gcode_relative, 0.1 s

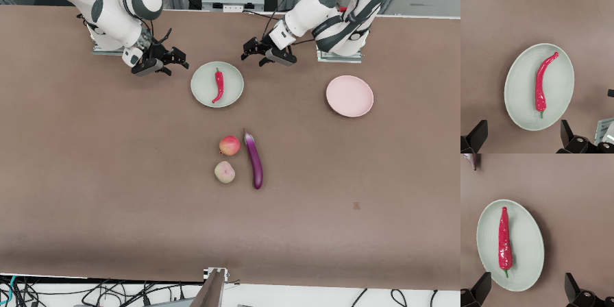R 233 -181 127, 0 55 -84, -2 -84 -55, 89. L 204 96 153, 6 -58 -81, 13 -80 58, 89. Camera 879 29 1051, -32 0 -95, -2 100 0

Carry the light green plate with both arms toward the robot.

G4 P0
